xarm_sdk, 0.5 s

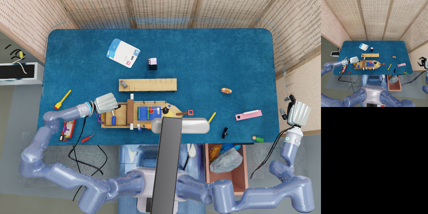R 400 -550 299, 48 39 -78, 87 -24 42, 34, tips -34 79 132, -32 136 132, -28 83 92, -42 84 79, -72 98 93. L 353 281 181, -19 2 -98, 40 -91 -10, 37, tips 17 79 125, 15 137 127, 15 85 84, 29 85 71, 58 99 87. Camera 167 9 1422, 17 1 -99, 6 -100 0
right.set_servo_cartesian([399.6, -549.8, 299.0, 151.8, -27.1, 88.4])
right.set_gripper_position(316)
right.move_thumb(-34.3, 79.1, 132.4)
right.move_index(-32.1, 136.1, 132.2)
right.move_middle(-27.8, 83.4, 92.0)
right.move_ring(-41.9, 84.0, 78.5)
right.move_little(-71.7, 97.5, 92.6)
left.set_servo_cartesian([352.7, 281.4, 180.9, -174.3, 9.4, 24.4])
left.set_gripper_position(339)
left.move_thumb(17.3, 78.5, 125.0)
left.move_index(14.9, 136.8, 127.3)
left.move_middle(15.0, 85.1, 84.4)
left.move_ring(29.1, 85.0, 70.9)
left.move_little(57.8, 98.9, 87.3)

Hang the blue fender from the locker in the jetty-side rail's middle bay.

right.set_servo_cartesian([399.4, -549.9, 299.0, 151.7, -27.1, 88.3])
right.set_gripper_position(298)
right.move_thumb(-34.3, 78.9, 132.5)
right.move_index(-32.1, 136.2, 132.2)
right.move_little(-71.6, 97.5, 92.5)
left.set_servo_cartesian([345.5, 273.4, 152.6, -169.7, 9.3, 15.3])
left.set_gripper_position(396)
left.move_thumb(17.2, 79.1, 124.8)
